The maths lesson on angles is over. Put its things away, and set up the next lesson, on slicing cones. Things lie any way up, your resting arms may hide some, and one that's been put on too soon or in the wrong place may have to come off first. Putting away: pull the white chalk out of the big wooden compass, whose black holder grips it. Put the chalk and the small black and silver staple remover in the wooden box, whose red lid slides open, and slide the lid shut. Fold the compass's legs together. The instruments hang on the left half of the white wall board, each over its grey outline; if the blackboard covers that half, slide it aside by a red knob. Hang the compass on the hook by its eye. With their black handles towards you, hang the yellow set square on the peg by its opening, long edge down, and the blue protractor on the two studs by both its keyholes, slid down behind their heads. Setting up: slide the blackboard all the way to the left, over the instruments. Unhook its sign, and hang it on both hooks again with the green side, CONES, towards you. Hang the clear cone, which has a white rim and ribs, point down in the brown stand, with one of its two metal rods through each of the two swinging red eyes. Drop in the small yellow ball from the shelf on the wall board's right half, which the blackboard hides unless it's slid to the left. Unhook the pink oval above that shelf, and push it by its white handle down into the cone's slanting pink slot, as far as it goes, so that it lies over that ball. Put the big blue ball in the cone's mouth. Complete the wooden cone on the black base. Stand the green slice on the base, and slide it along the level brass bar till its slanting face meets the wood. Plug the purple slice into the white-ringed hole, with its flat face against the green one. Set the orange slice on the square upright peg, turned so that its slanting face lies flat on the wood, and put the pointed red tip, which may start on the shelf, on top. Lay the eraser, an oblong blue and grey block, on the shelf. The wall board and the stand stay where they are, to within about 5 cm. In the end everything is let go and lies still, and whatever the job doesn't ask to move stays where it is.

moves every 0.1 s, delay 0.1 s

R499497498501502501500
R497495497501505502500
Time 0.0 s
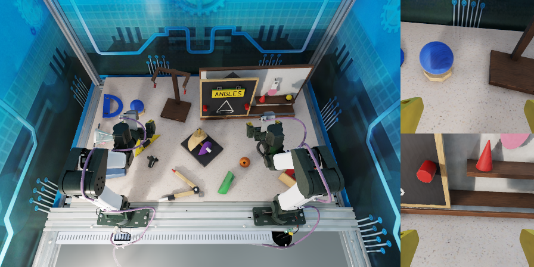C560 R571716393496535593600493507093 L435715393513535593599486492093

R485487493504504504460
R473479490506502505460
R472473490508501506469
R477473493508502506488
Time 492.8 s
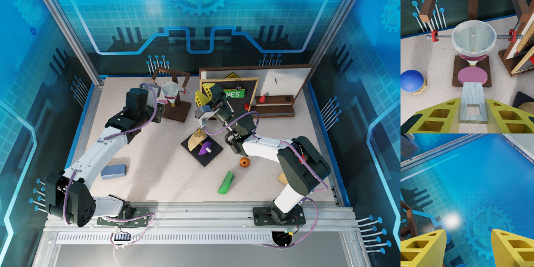C560 R502651385433459562552415501041 L460682390521559578597499474021

R499498500 L503499506
L503500506
L502499505
L502499504
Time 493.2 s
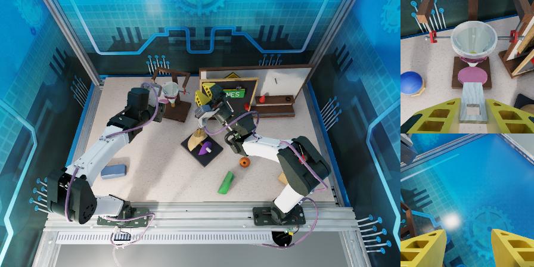C560 R502651385433459562552415501041 L461683392522558578597499474021

L501498502
L501498501
L501498501
hold
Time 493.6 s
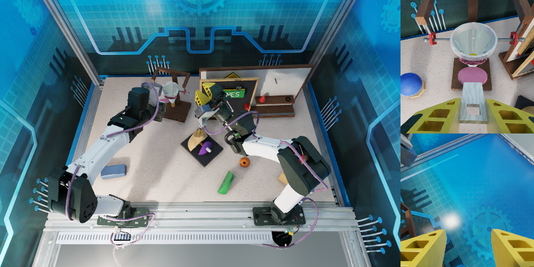C560 R502651385433459562553415501041 L461683393522558579597499474021

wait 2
L501498501
L501498502501499498500
L502498503
L502498504501499497500
L502500504
L502500504
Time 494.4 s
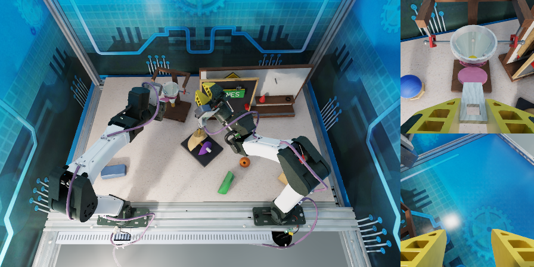C560 R502651385433459562553415501041 L461683393522557579597499474021

L502499504
L502499504501499498500
L502497504
L502497504502500499500
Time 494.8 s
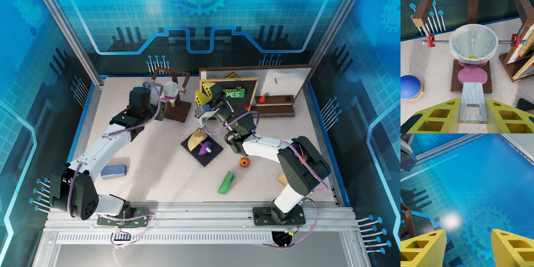C560 R502651385433459562553415501041 L461684394522557579597499474021

L502498504
L502500505
L503501505
L503501505
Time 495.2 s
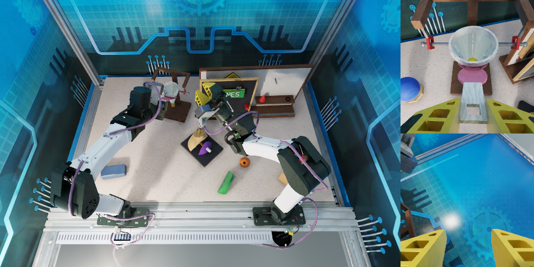C560 R502651385433459562553415501041 L462684395522556580597499474021

L502501504
L502501504
L502500503
L501500502
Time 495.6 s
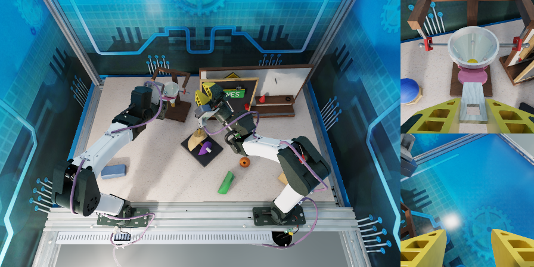C560 R502651385433459562553415501041 L462685397522556580597499474021

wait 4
L501499502
L502499503
L502498506
L503496507502500500500
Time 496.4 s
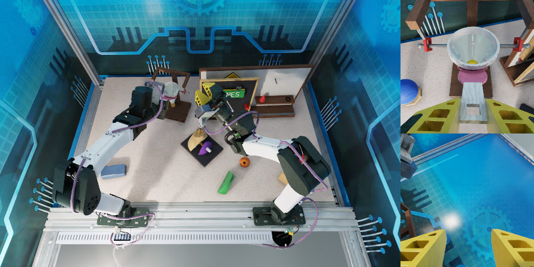C560 R502651385433459562553415501041 L462686397522556580597499474021

L503493509
L503490508
L503491508
L503493508
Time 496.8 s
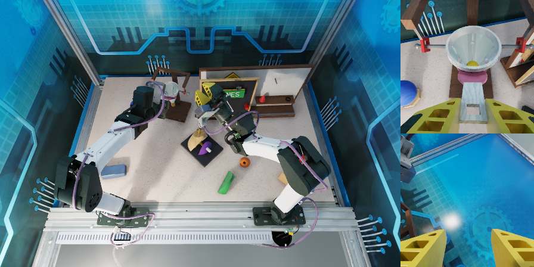C560 R502651385433459562552415501041 L463687399522556580597499474021

L503493509
L503495510
L503495510
L503495509
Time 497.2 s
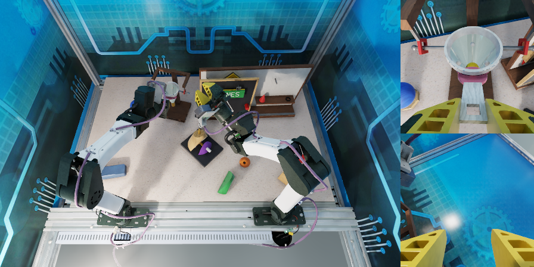C560 R502651385433459562552415501041 L463688400522556580597499474021

L502496509500500500500
L502497509
L502497509
L502498509
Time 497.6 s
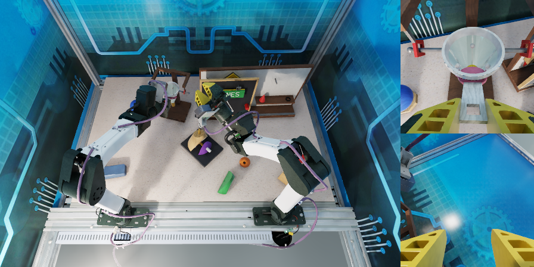C560 R502651385433459562552415501041 L464690403522556580597499474021

L502499509
L502500508499500501500
L501500508
L501501508
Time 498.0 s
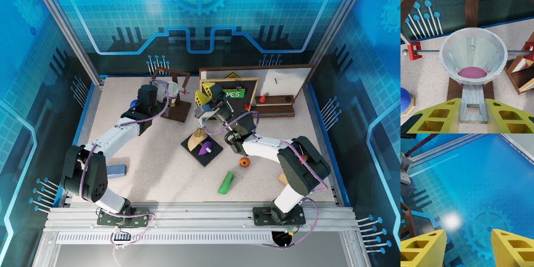C560 R502651385433459562552415501041 L465691405522555580597499474021

L501502507
L501503508498499501500
L501503508
L501503507
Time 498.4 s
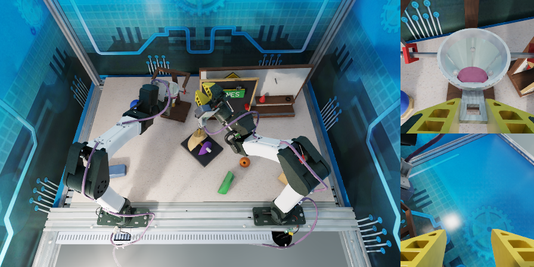C560 R502651385433459562552415501041 L465693406522555580597499474021

L500501505
L500501504
L500500503
L500500502
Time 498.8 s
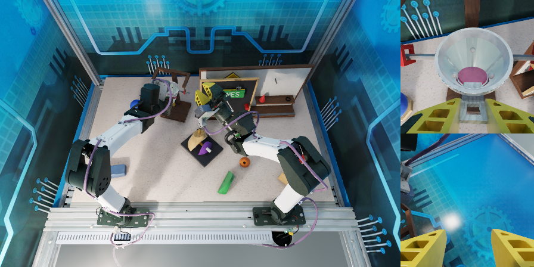C560 R502651385433459562552415501041 L466694408521556580597500475021

L500500502
L500500502
L499500502
L500500502
L500500502
L500500502
L500500502
L500500502
L500500500500500500500
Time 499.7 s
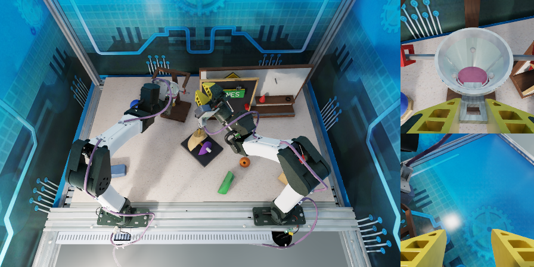C560 R502651385433459562552415501041 L466694408521556580597500475021

hold
hold
hold
L500501500499500500518
L499502499499500500518
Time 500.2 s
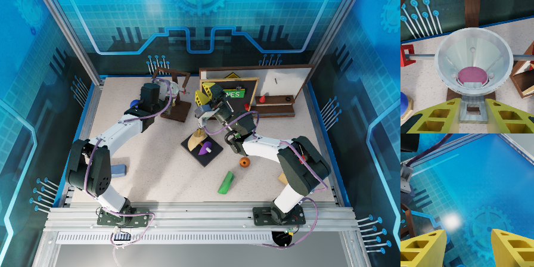C560 R502651385433459562552415501041 L466694408521557580597500475024

L496500490498500501511
L493497481497500501500
L491489475499499500500
L489479469501499500500
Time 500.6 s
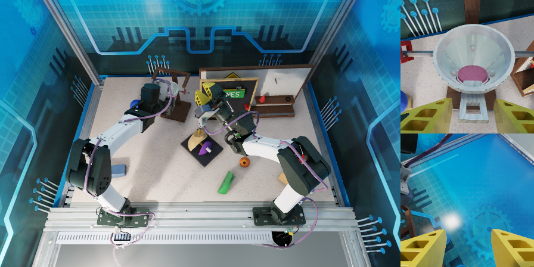C560 R502651385433459562552415501041 L465695407521558579597500475038

L486476472503497499500
L485481477503496499500
L478492480503493498540
L471498482503490498540
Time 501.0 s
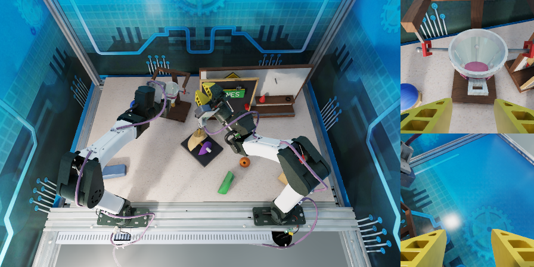C560 R502651385433459562552415501041 L462689401519555582597501477048

L457505485506484497535
L447504489510480495516
L442514499512478495508
L442521509512478495500
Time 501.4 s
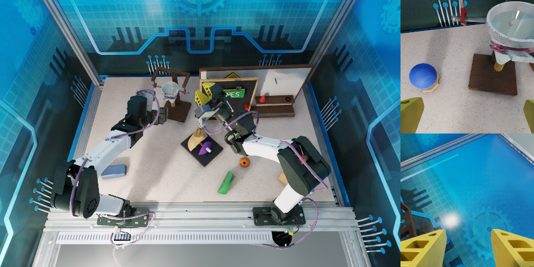C560 R502651385433459562552415501041 L449696396506555583600502491092

L450529520511479496500
L456539528508481496500
L465544530505485497500
L471541529504488497500
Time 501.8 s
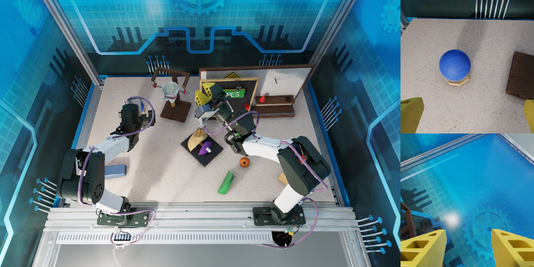C560 R502651385433459562552415501041 L433708400490552585599502510092

L481526528505492497500
L487513531506494497500
L493496531508496498500
L495488528509497498500
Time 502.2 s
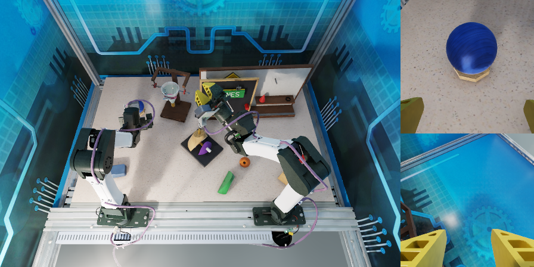C560 R502651385433459562552415501041 L425727405482557580598503519092

L497487518508498498500
L497489511506498498500
L498490507504498498500
L499490506504498498500
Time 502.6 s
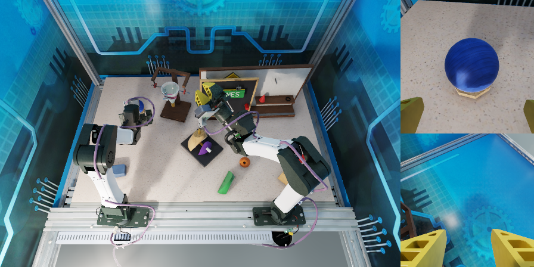C560 R502651385433459562552415501041 L424726411481553583598502521092

L499490506504498498500
L499490506504498498500
L499490506504498498500
L499490506504499498500
L499491506504499498500
L499491505503499498500
L499493504503499498500
L499493504502499498500
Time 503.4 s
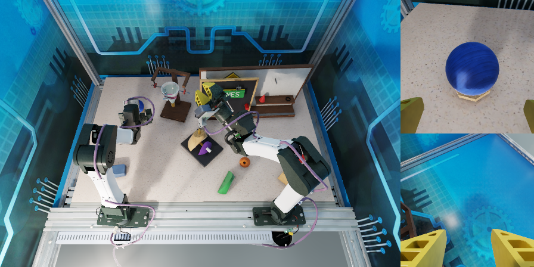C560 R502651385433459562552415501041 L424726411481552583598502521092

L499493504502499498500
L500493504
L500494503
L500495502
L500495502
L500495502
L500495502
L500495502
L500495502
L500495502
L500495502
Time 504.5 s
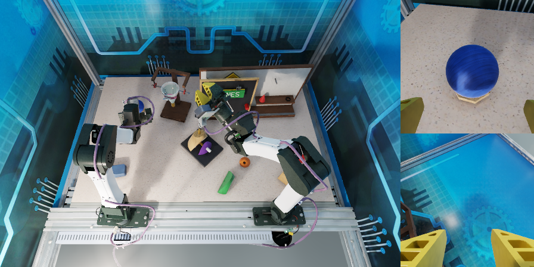C560 R502651385433459562552415501041 L424725412481551584598500522092

L500496501
L500497501
L499498500
L499498500
L499501506
L499503512501501500500
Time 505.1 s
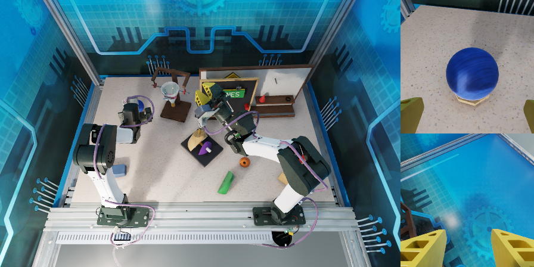C560 R502651385433459562552415501041 L424724413481551584597499522092

L497509518
L496515518
L497516517
L500512514
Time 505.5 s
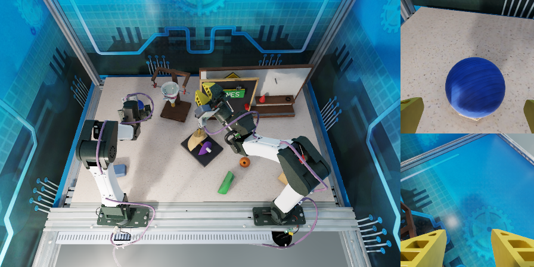C560 R502651385433459562552415501041 L421726418479550584597499524092

L501508512
L502506510
L502507510
L503507509500503501500
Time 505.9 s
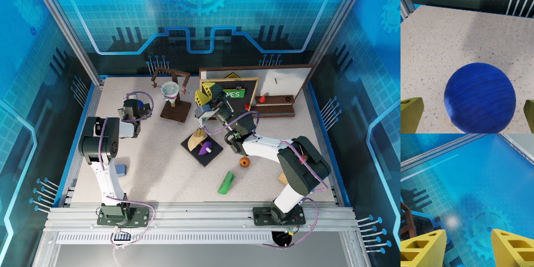C560 R502651385433459562552415501041 L420728421478550584597499525092

L503508508499503501500
L503508508499503501500
L503508506499503500500
L503508503499504500500
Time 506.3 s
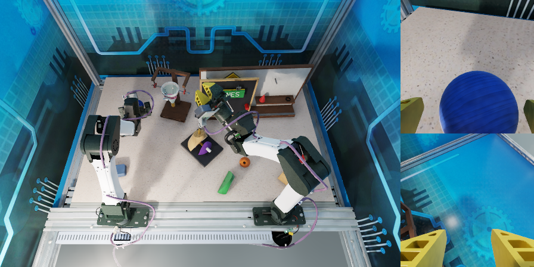C560 R502651385433459562552415501041 L420729424478549584597499526092

L503508501498504500500
L503506500499504501500
L504506500499504501500
L505507500499504501500
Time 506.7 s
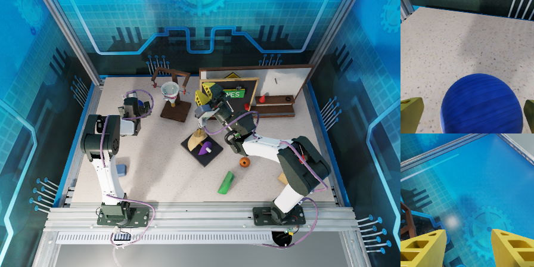C560 R502651385433459562552415501041 L419729424478549584597499526092

L505507500499504501500
L505507500499504501500
L505507500498504501500
L505506500499504501500
L505505500499504501500
L505504500499504500500
L505504500499503500500
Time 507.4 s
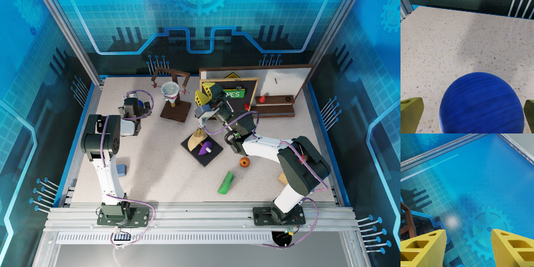C560 R502651385433459562552415501041 L419730424478550584597499526092

L504504500499503500500
L504504500499503501500
L504504500499503501500
L504504500499503500500
L504504500499503500500
L504504500499503501500
L504504500499503501500
L504504500499503500500
L504504500499503501500
L504504500499503501500
L504504500499503501500
L504504500499503501500
L504504500499503500500
L504504500499503500500
L503503500
L503502500
L502501500
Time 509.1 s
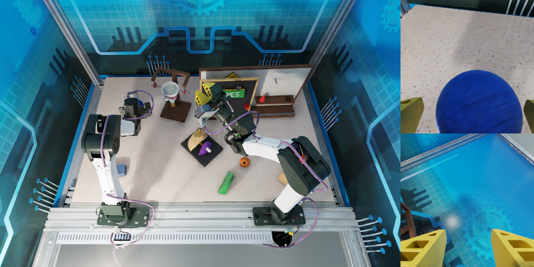C560 R502651385433459562552415501041 L420731424479550584597500524092

L502501500
L502501500500501500495
L502501500500501500495
L502501500500501500491
L502501500500501500491
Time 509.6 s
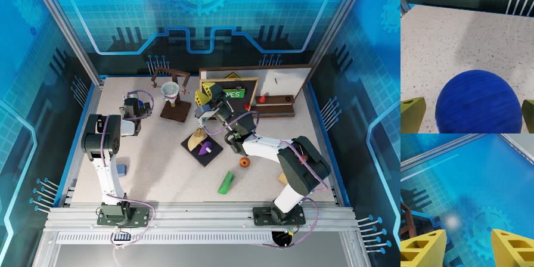C560 R502651385433459562552415501041 L420731424479550584597500524088

L502501500500501500491
L502501500500501500491
L502501500499501500491
L501501500499501500491
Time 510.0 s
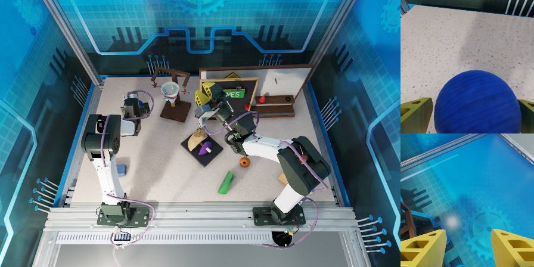C560 R502651385433459562552415501041 L420731425480550584597499524073

L500501499499501501491
L500501499499500501491
L500501499499500500495
L500501499499500500495
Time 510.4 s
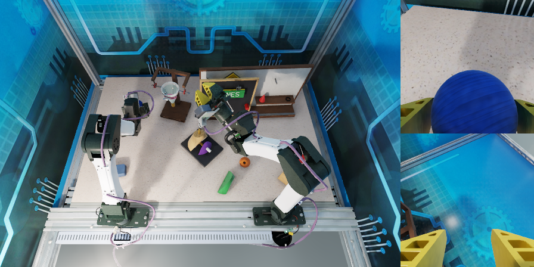C560 R502651385433459562552415501041 L420731425480550584597500523070

L500501499499500500495
L500501499499500500506
hold
hold
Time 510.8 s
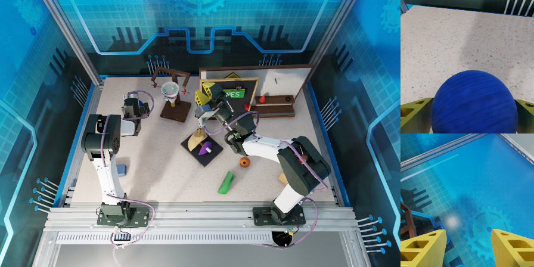C560 R502651385433459562552415501041 L420731425480550584597500523070

L500496495497500500500
L500491492494500500500
L501475492496501500500
L502460493498501500500
L507456492500502500500
L512456493503503500500
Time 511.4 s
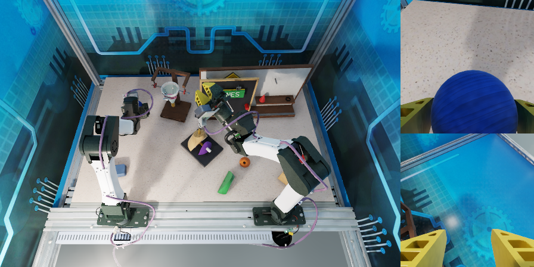C560 R502651385433459562552415501041 L420730423481555582597501522070

L515454491504504500500
L516453488504505500500
L521439482506507500500
L524427478508508500500
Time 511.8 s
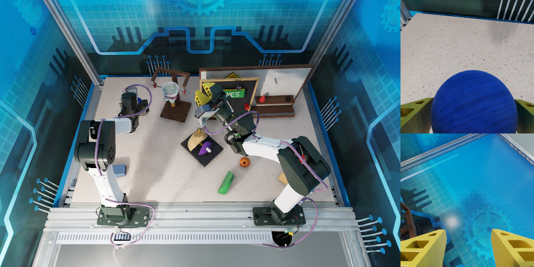C560 R502651385433459562552415501041 L423718421483553583598500520070

L527421474509509500500
L530423472509510500500
L534427473509511500500
L537430475509512500500
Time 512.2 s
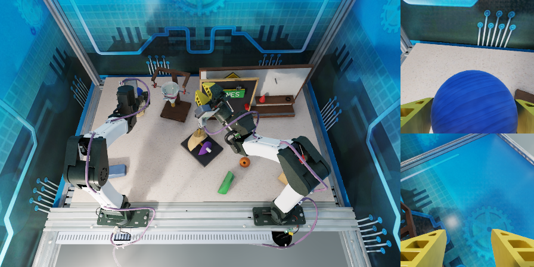C560 R502651385433459562552415501041 L431695416490544589599499511070

L544427481513514500500
L551418486518516499500
L558425493521518498500
L561435498521518497500
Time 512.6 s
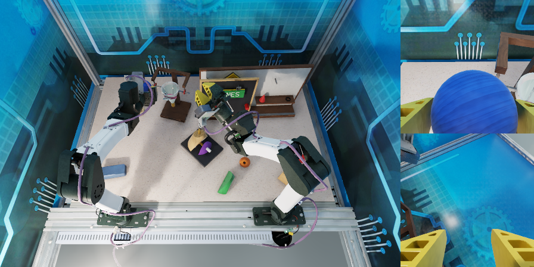C560 R502651385433459562552415501041 L445679412504536593600499497070

L554455503518516497500
L546469509516513497500
L533477512515509497500
L525479511514506497500
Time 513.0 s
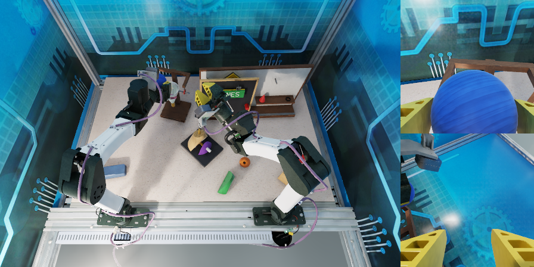C560 R502651385433459562552415501041 L461673413519527595598499481070

L518486510512504497500
L514494509511503497500
L511499507508503498500
L508503504506502498500
